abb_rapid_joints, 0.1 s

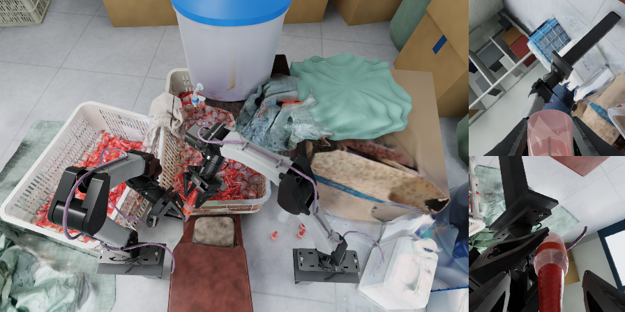R joints 57 131 124 -81 -48 109, 140 119 537, -61 42 -67, -70 -68 22, 53. L joints -14 88 42 -80 63 -104, 96 148 500, -47 -80 -38, 68 -5 -73, 29. Camera -164 -1 1324, 50 0 -86, 3 -100 2
T_ROB_R: MoveAbsJ [57.1,130.7,123.7,-81.4,-47.9,109.5], vmax, fine, tool0;
T_ROB_R: g_MoveTo 53.4;
T_ROB_L: MoveAbsJ [-13.8,87.6,42.0,-79.7,62.5,-103.6], vmax, fine, tool0;
T_ROB_L: g_MoveTo 29.2;

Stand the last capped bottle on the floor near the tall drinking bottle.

T_ROB_R: MoveAbsJ [60.2,130.5,125.2,-82.0,-40.5,102.2], vmax, fine, tool0;
T_ROB_R: g_MoveTo 54.0;
T_ROB_L: MoveAbsJ [-13.9,87.8,41.8,-79.2,61.7,-104.4], vmax, fine, tool0;
T_ROB_L: g_MoveTo 0.0;
